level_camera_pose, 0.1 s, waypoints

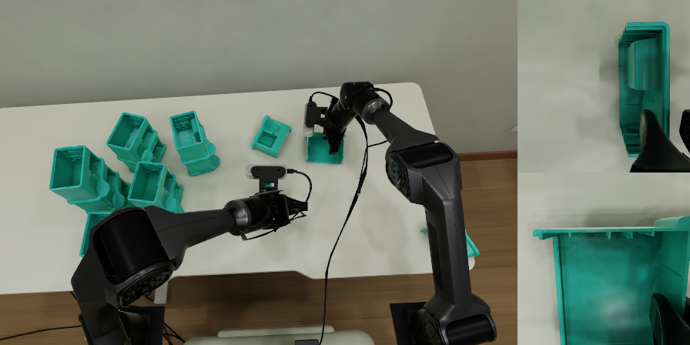R 164 816 474, -16 98 8, 11 -6 99, 7. L 1 757 245, 0 94 34, 100 1 -1, 22. Camera 852, -4 91 40, 100 4 0
R541704369484598508511494599007 L500689311500594534600501499022

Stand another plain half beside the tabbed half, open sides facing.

R541704368485599508511494599000 L501687311499594533600501500024
